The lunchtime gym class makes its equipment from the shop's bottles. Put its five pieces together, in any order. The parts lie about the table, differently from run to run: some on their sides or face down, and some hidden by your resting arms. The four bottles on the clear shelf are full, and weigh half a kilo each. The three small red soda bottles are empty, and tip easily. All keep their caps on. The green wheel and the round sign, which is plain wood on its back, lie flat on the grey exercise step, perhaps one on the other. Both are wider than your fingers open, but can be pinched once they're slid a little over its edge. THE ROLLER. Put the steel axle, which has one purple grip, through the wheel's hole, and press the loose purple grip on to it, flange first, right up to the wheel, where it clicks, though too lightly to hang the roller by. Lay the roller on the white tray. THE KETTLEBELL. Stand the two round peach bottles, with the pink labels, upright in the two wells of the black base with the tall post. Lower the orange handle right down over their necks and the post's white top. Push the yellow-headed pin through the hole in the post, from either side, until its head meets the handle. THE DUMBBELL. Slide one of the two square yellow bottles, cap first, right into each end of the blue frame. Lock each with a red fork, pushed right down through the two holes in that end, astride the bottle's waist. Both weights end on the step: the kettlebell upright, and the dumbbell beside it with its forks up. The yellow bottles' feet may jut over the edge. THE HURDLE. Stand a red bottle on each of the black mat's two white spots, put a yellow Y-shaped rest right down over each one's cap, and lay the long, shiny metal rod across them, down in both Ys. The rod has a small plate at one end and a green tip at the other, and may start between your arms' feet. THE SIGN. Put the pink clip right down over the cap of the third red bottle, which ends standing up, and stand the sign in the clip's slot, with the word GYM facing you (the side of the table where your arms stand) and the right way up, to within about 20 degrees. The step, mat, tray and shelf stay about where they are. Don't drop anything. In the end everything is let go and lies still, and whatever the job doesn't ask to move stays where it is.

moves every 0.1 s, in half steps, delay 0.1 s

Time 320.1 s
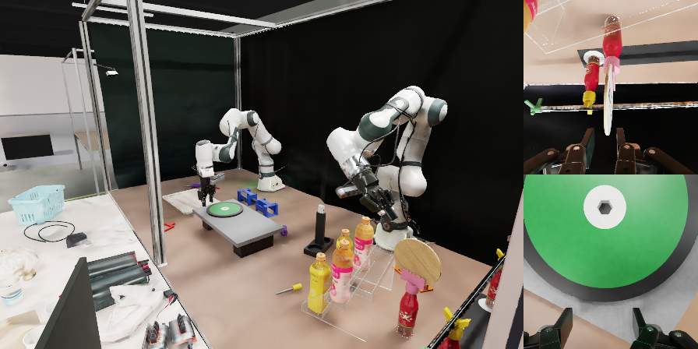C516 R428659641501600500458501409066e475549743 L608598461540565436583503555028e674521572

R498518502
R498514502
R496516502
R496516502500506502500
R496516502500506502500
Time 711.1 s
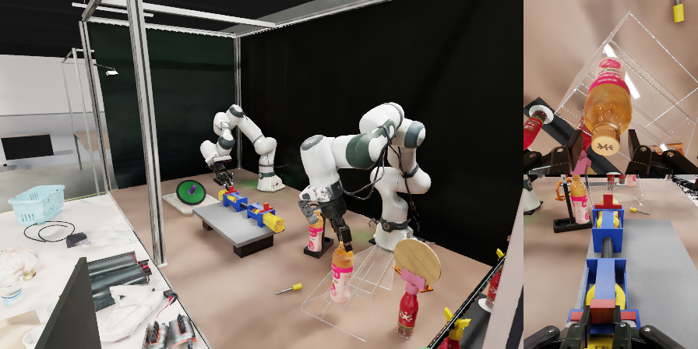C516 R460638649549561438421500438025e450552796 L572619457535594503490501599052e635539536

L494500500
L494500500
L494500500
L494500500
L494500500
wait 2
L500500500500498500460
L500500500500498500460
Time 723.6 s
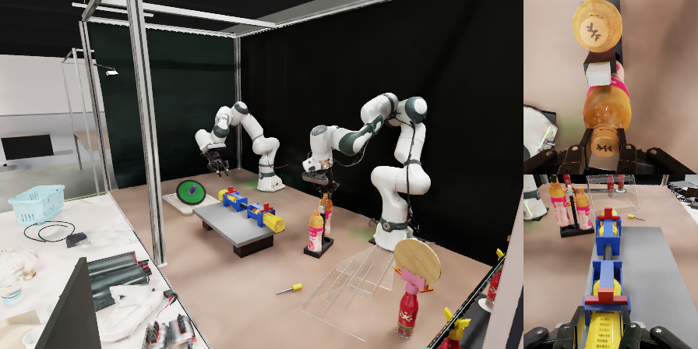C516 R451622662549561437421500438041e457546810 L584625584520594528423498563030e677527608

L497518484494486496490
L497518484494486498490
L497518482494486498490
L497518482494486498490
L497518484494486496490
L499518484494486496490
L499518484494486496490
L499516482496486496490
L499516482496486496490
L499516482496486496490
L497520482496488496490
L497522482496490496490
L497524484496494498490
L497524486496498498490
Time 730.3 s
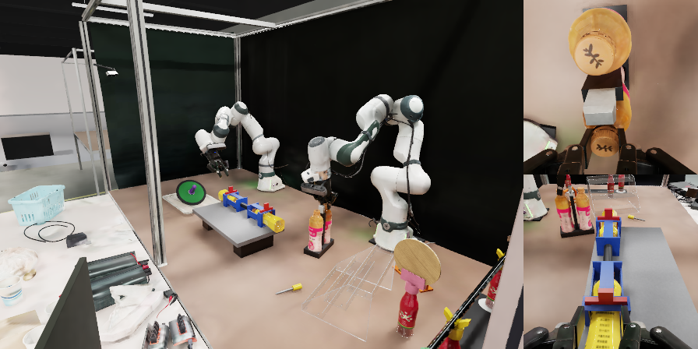C516 R451622662549561437421500438041e457547810 L584637581522594525423500564030e671525605

L500502504
L500502504
L500502504
L500502502
L500500500
L502500500500500500522
L502500500500500500522
L502500500500500500522
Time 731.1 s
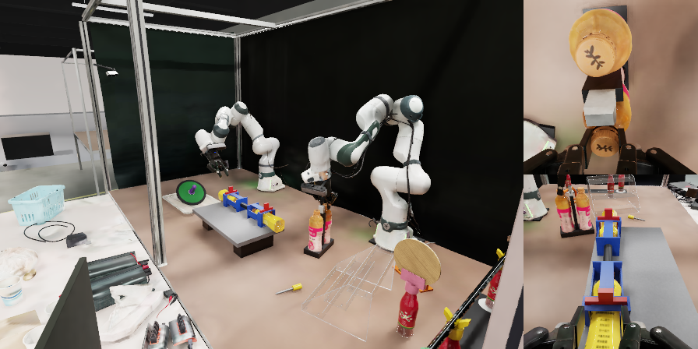C516 R451622662549561437421500438041e457547810 L583637580521594526422500563032e671525605

L502500500500500500517
L502500502500500500505
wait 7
L500492500
L498484498
L496468492
L491454489
L487426481
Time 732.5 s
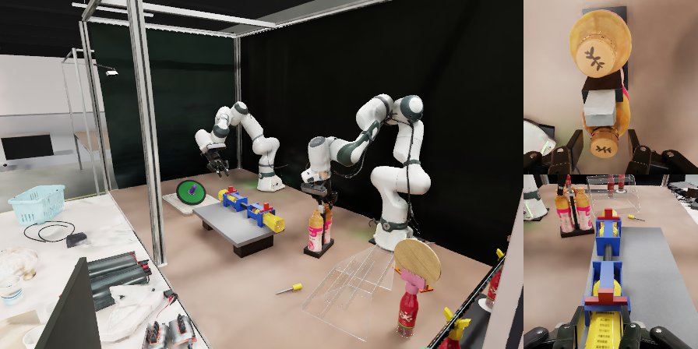C516 R451622662549561437421500438041e457547810 L583637580521594526422500563052e671525605

L484406471
L502394440496498498500
L522390408494496498500
L541414391492494498500
L553440387492492498500
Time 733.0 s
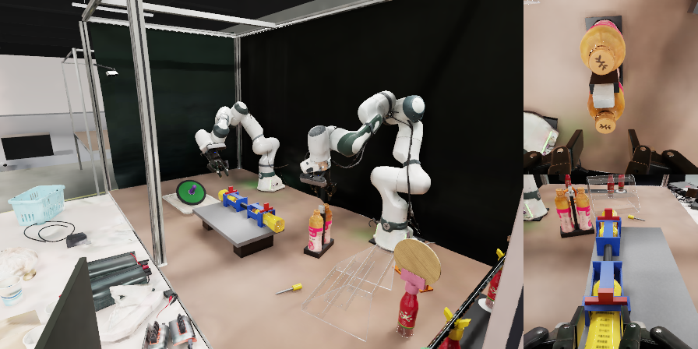C516 R451622662549561437421500438041e457547810 L580622575519594530421497561052e671525604

L560462392490492497500
L551476423490494495500
L554482425490494495495
L559486420490492495495
L569486408490490495495
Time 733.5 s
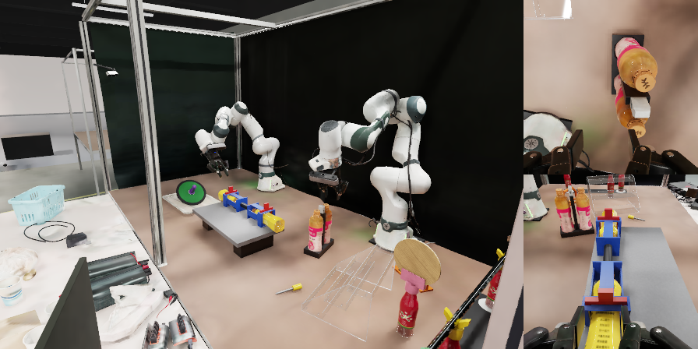C516 R451622662549561437421500438041e457547810 L586617560516594530417496556050e671525604

L562488424492492494500
L568490426492490494500
L574492425492486494500
L581494419490484495500
L570494436492488494500
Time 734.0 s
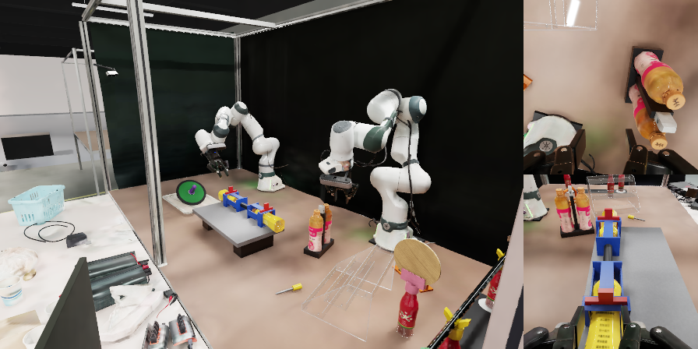C516 R451622662549561437421500438041e457547810 L593617547514594531413497548047e670524603

L576494437492486494500e517506515
L582494437490484495500
L592494428490480495500
L579494443490484495500
L583494445490482495494
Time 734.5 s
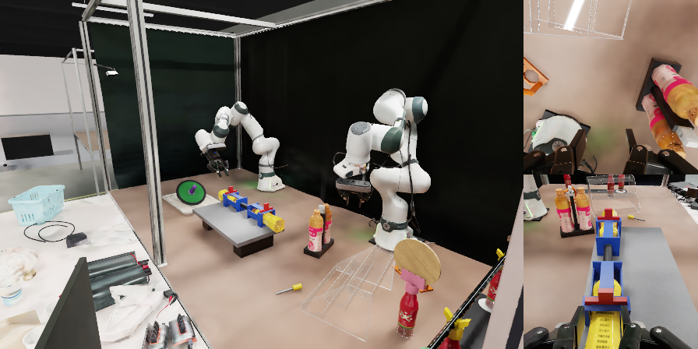C516 R451622662549561437421500438041e457547810 L603616536510594532408497538047e671524603

L589496447490480495494
L601496440492476494494
L585496453492482494500
L590496456492480494500
L594496458492480493500
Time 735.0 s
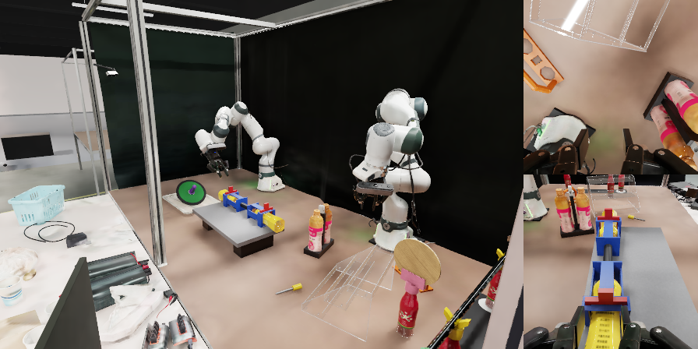C516 R451622662549561437421500438041e457547810 L614616527505594533403496524041e670525604

L605496456492476493500
L588496467494482492500
L592498468494480494500
L598498468494480492500
L610500465496478492500
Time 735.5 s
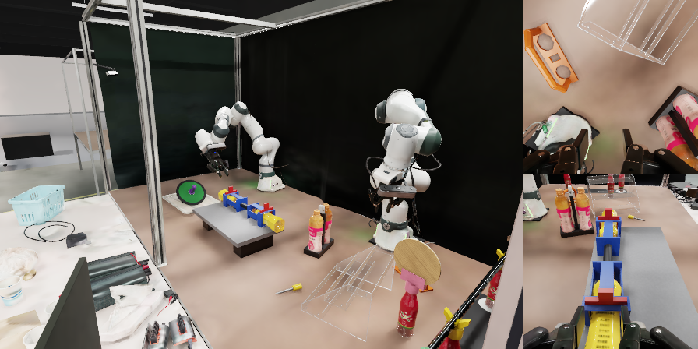C516 R451622662549561437421500438041e457547810 L626616520500594533401496511041e670525605

L590498472496484492500
L592504472496484492500
L594510472496484492500
L606514467498482492500
L587514473496486492500
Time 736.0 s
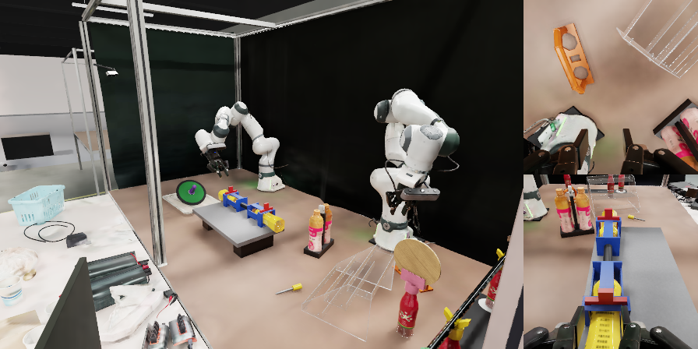C516 R451622662549561437421500438041e457547810 L639617514496594533400496497041e669525605

L584526469498488492500
L584540465497488490500
L592552460499488490500
L576544467502492492500
L564560470504492492500
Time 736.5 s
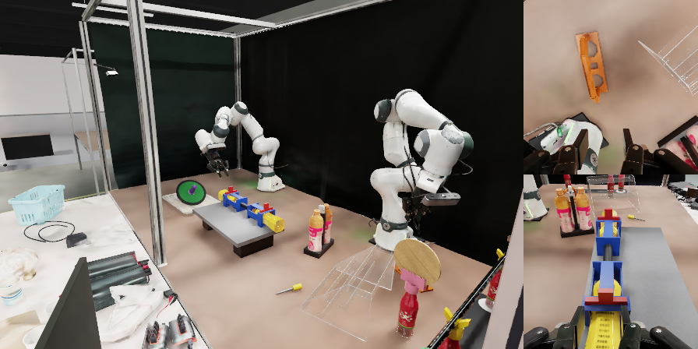C516 R451622662549561437421500438041e457547810 L651621510492595531401496487041e668524603

L554574473504492492500
L550588473503492490500
L545572481503494490500
L541570485503496490500
L537562488503496490500
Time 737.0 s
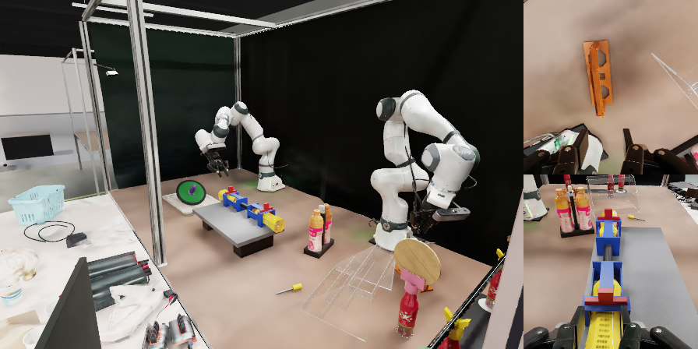C516 R451622662549561437421499438041e457547810 L657633506490594532402496480041e668522595

L535560490501496490500
L534556492502496492500
L532546494502498492500
L530538496502498492500
L526532496502500492500
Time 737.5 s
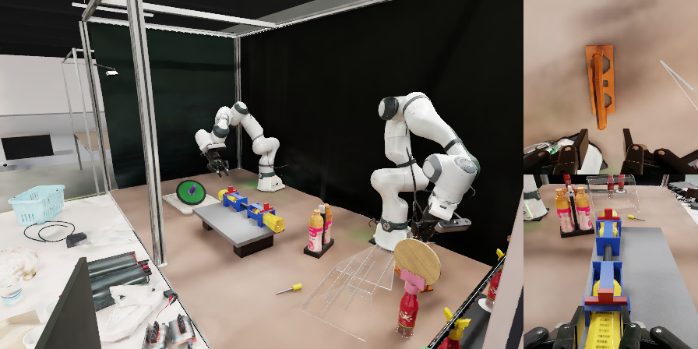C516 R451622662549561437421499438041e457547810 L658642505489594533403496477041e667521590

L526530496500500492500
L524530497500500492500
L524530499500500492500
L524530499502500492500
L524526499502500492500
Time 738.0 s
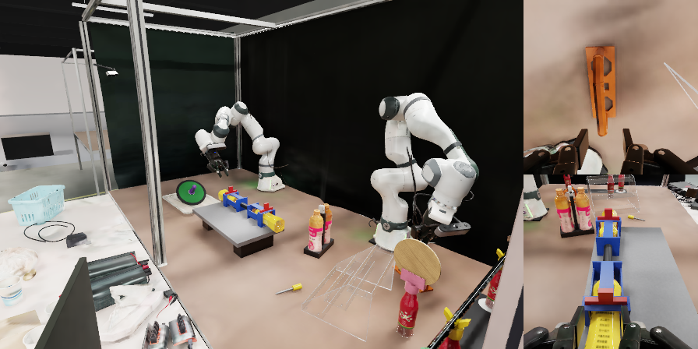C516 R451622662549561437421499438041e457547810 L659646506489594532403497477041e667521588

L522520497502500492500
L522516495502500492500
L522512495500500492500
L522510495500500492500
L522510495500500492500
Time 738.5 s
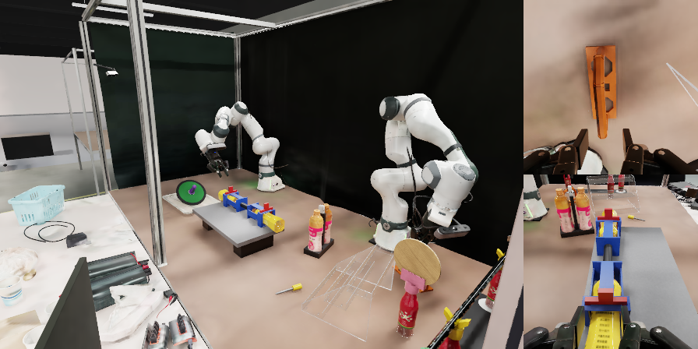C516 R451622662549561437421499438041e457547810 L659647506489594533403497477041e667521587

L522510495500500492500
L522510495500500492500
L522510497502500492500
L520510497502500494500
L516508497
L512506497
L512504497
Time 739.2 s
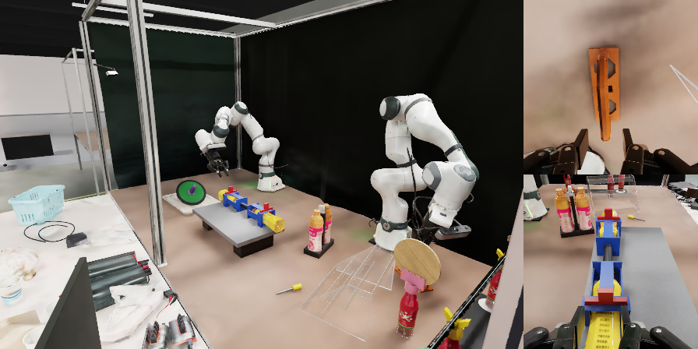C516 R451622662549561437421499438041e457547810 L660648506490594533403498477041e667521586

L512502497
L512502497
L512502497
L512502497
L512502497
L508502498
L504502498
hold
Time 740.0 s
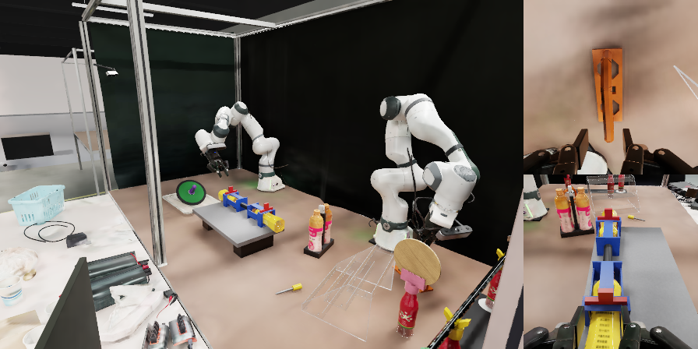C516 R451622662549561437421499438041e457547810 L661648506491594533403499477041e667521586

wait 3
L498498496
L498498496
L498498496
L498498498
hold
L496518504
L495538512
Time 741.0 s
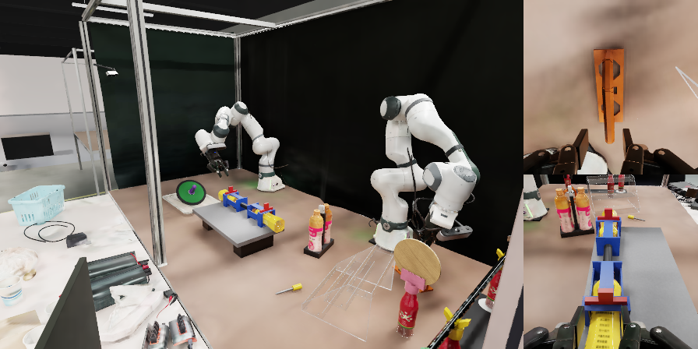C516 R451622662549561437421499438041e457547810 L662649506492594533403500476041e667520585

L493556520
L492566529
L490554527
L487544525
L487536521
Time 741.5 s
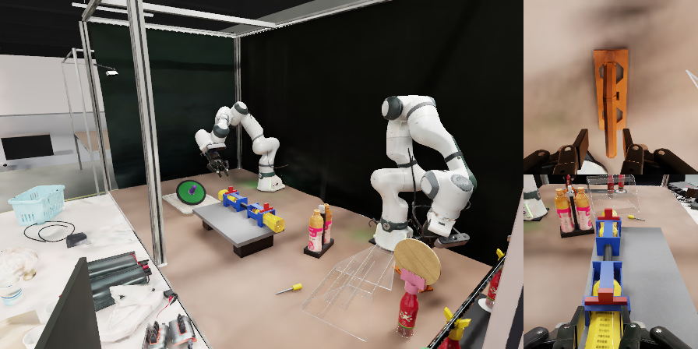C516 R451622662549561437421499438041e457547810 L662658508492594533403501476041e667520580

L485530519
L485528519
L485524519
L485524517
L485520515
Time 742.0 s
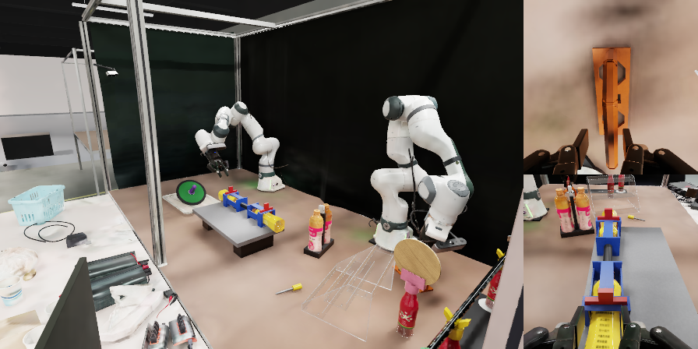C516 R451622662549561437421499438041e457547810 L662663510493594533403501476041e667520577

L485520515
L485520515
L485516515
L485512513
L485506511
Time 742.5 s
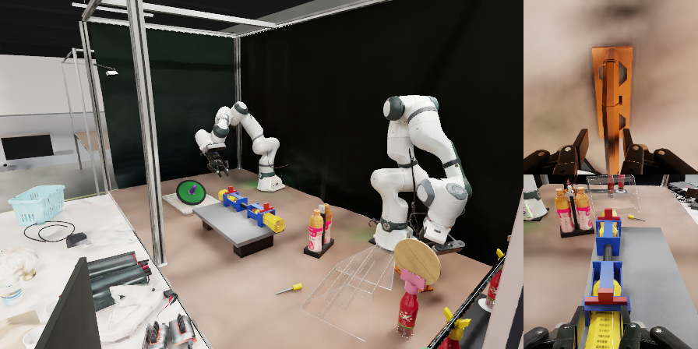C516 R451622662549561437421499438041e457547810 L662665510493594533403501476041e667520576

L485504509
L485504509
L485504509
L485504509
L485504511
L485504511
L485502509
L484502507
L486500507
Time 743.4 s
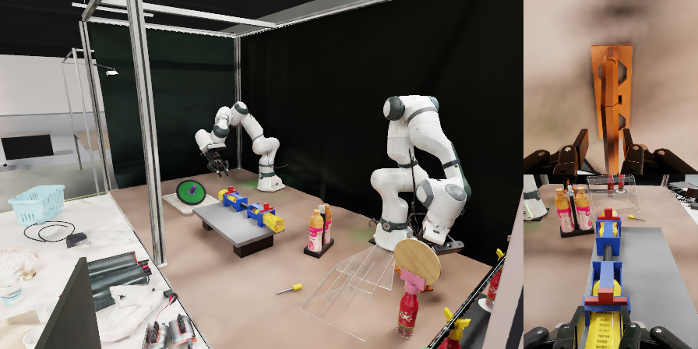C516 R451622662549561437421499438041e457547810 L662666511494594533403502477041e667520575

L486500507
L486500507
L486500507
L486500507
L486500507
L488500505
L494498502
L498496502
L498496500
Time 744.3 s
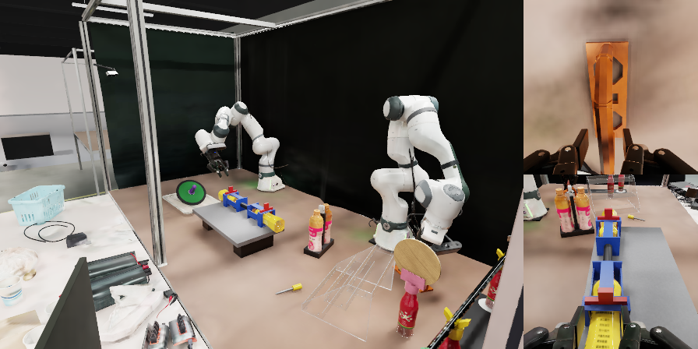C516 R451622662549561437421499438041e457547810 L660667512493594533403501476041e667520575

L498496500
L498496500
L500496500
L500496500
L500496500
L500496500
L500496500
L500496500
L500496500498502500460
L500496502498500500460
L500496502498500500460
L500496502498500500474
L500496502498500500483
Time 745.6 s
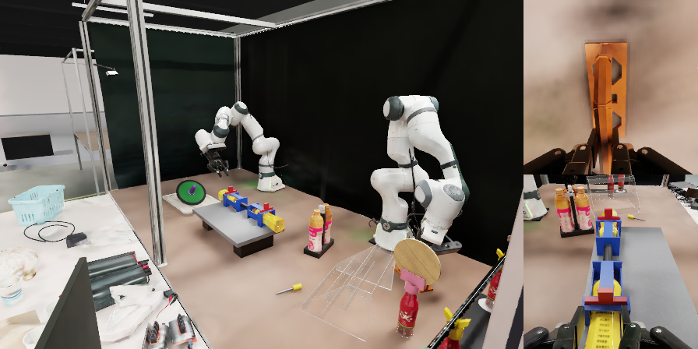C516 R451622662549561437421499438041e457547810 L660667512492594533403500476017e667520575

L500496502498500500483
L500496502498500500483
L500496502
L500496502
L500496502
hold
L500490498
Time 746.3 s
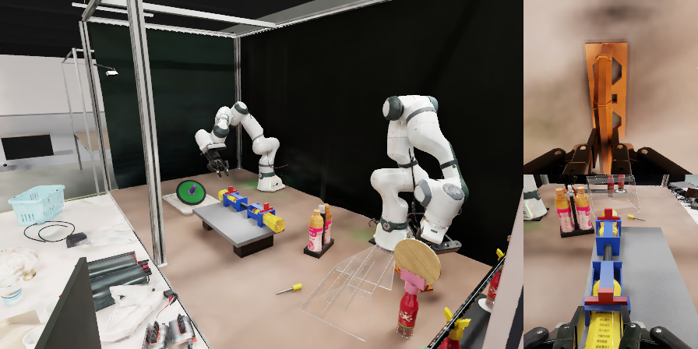C516 R451622662549561437421499438041e457547810 L660666512492594532403500476017e667520577

L500484498
L500472498
L500462502
L502442504
L502426504
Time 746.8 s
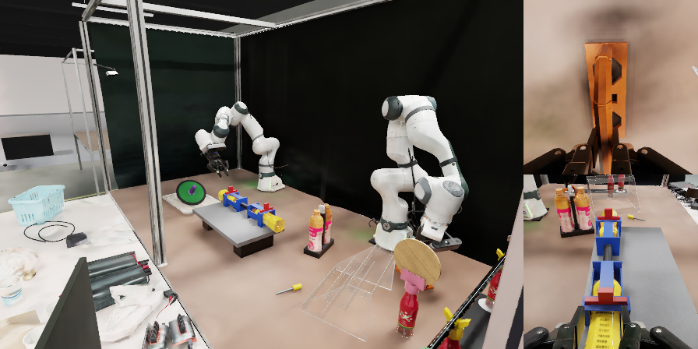C516 R451622662549561437421499438041e457547810 L660664512492595531403499476017e667520581

L504412500
L506402498
L508426496
L510452495
L512476495506498496490
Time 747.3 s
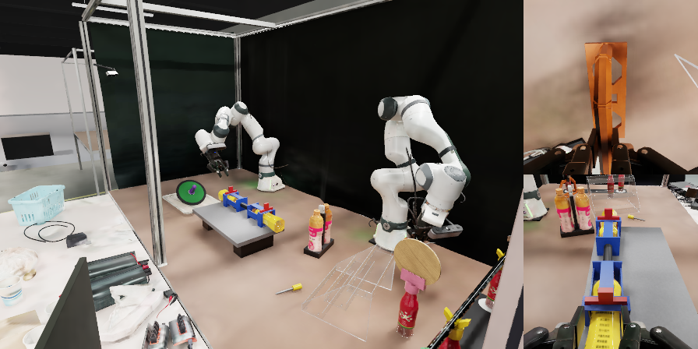C516 R451622662549561437421499438041e457547810 L658651512491595530403498478017e668522592

L512488497508498496490
L514492497508498496490
L514492495508498496490
L514492495508498496490
L514492495508498496490
L514492495508498496490
L514492495508498496490
L514494493506498496490
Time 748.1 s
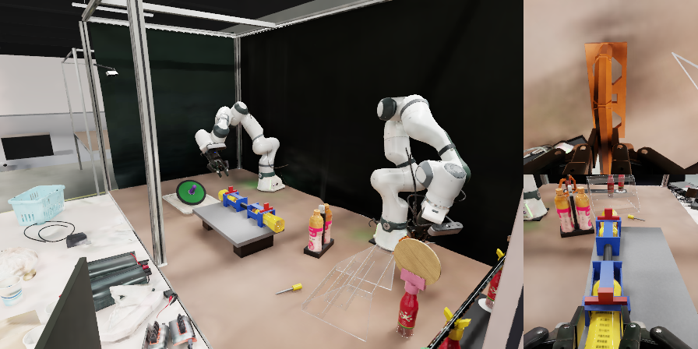C516 R451622662549561437421499438041e457547810 L658649513490595530403497478017e668522595

L513498491506498496490
L512502493504498494490
L510506495504498494490
L510506497504498494490
L510506497504500494490
L510506497504500494490
L510506497504500494490
L510506497504500494490
L510506497504500494490
L508506496504500496490
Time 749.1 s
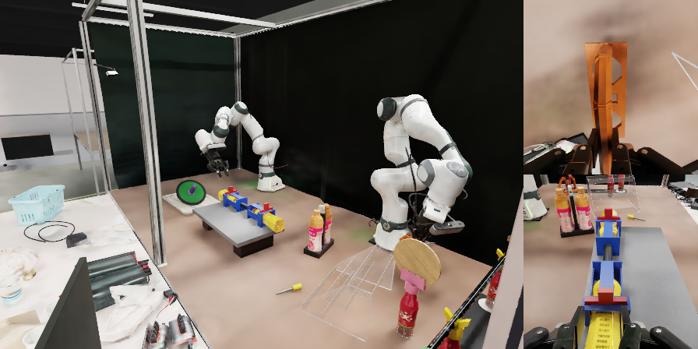C516 R451622662549561437421499438041e457547810 L659648512490595531403498477017e668522595

L506506496
L504504496
L504504498
L504502498
L504502498
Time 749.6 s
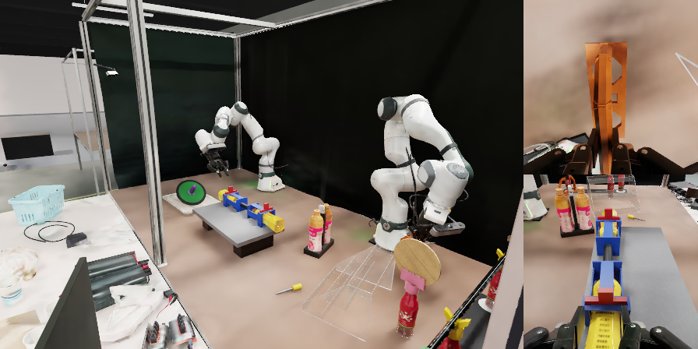C516 R451622662549561437421499438041e457547810 L660648512491594532403499477017e668522593

hold
hold
hold
hold
hold
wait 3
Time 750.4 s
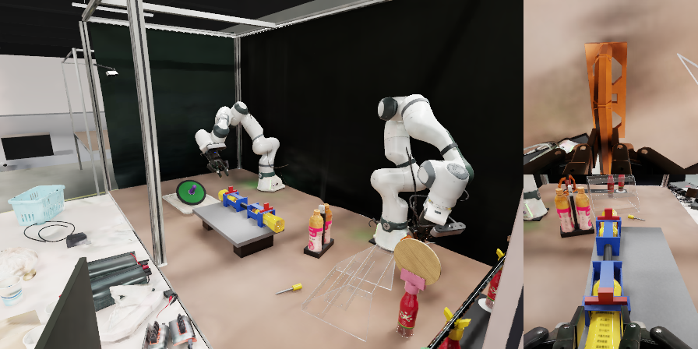C516 R451622662549561437421499438041e457547810 L660649512492594533403500477017e668521592

hold
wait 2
L494454504500502500490
L487410509500504500490
L479368513498508498490
L473344518492512498490
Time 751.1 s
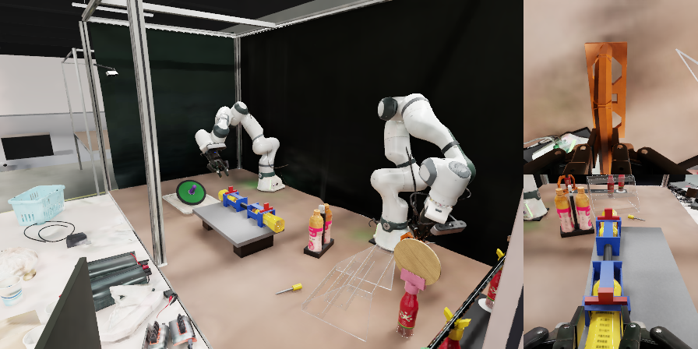C516 R451622662549561437421499438041e457547810 L659643512492593536402500478017e668522594

L468336526488516499490
L466338532488518501490
L462342536488520501490
L460348536490524501490
L452356539490528503490
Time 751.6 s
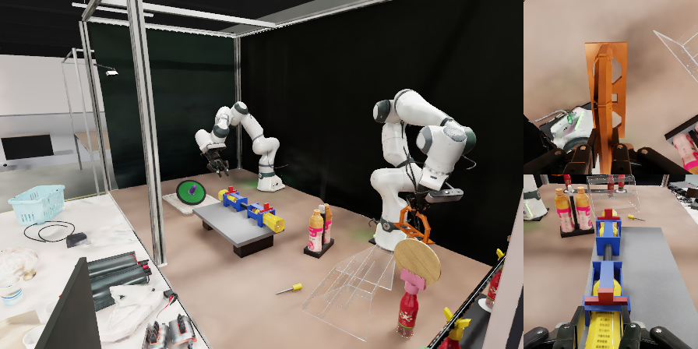C516 R451622662549561437421499438041e457547810 L655614515496594535401501487017e668526607

L443362544492530502490
L427374553492534504490
L416384561492538504490
L408410566494536506490
L406432568495534510490
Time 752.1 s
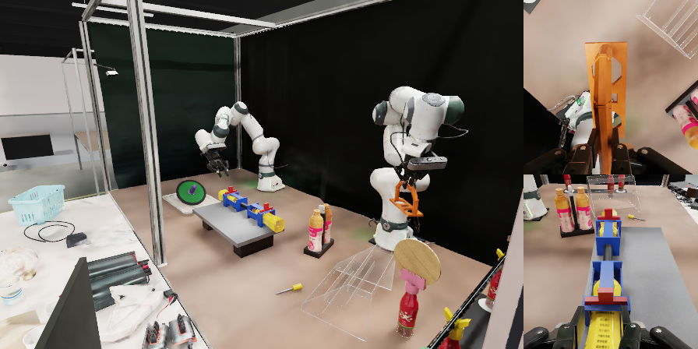C516 R451622662549561437421499438041e457547810 L645590522505594533400505503017e671529613

L406448568497530512490
L429468554499522512490
L429478556499520512490
L422482561501520512490
L410484570501524512490
